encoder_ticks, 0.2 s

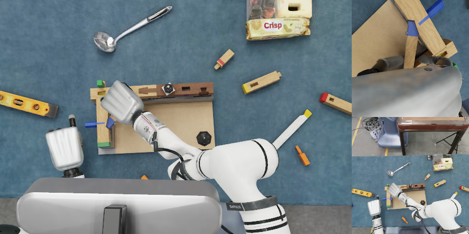R joints 101 -97 -4 -85 -23 51 -43, 408 109 123, 6 10 -99, 56 82 12, 31, tips 3 98 118, -9 126 147, -17 78 93, -35 75 87, -51 83 81. L joints -19 -121 -2 -78 67 108 61, 355 239 102, 63 -6 -78, 78 15 61, 26, tips -2 90 119, 19 115 149, 18 81 75, 34 84 74, 51 87 68. Camera 226 -42 1136, 15 0 -99, 0 -100 0
3196,946,2006,1085,1788,2632,1563,31,3,98,118,-9,126,147,-17,78,93,-35,75,87,-51,83,81,1832,675,2020,1156,2813,3279,2745,26,-2,90,119,19,115,149,18,81,75,34,84,74,51,87,68

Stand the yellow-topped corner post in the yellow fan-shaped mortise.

3202,961,2008,1066,1794,2636,1561,37,4,98,118,-9,126,147,-17,78,93,-35,75,87,-51,83,81,1846,690,2017,1140,2826,3272,2748,32,-2,90,118,19,115,149,18,80,75,34,84,73,51,87,68
